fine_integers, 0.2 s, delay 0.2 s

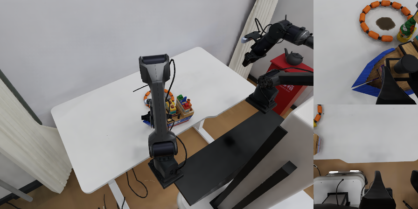R 127 -311 323, 30 -2 -95, -5 -100 1, 49. L 248 162 119, 59 -35 -73, -52 -86 0, 31. Camera -257 508 932, 53 -37 -77, -57 -82 0
12666,-31085,32338,30881,-693,4824,4916,24845,16216,11857,26502,-7397,10552,3073

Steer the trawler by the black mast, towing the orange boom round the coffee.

12687,-31111,32311,30875,-702,4815,4994,29970,20822,11881,27775,-4503,10984,0
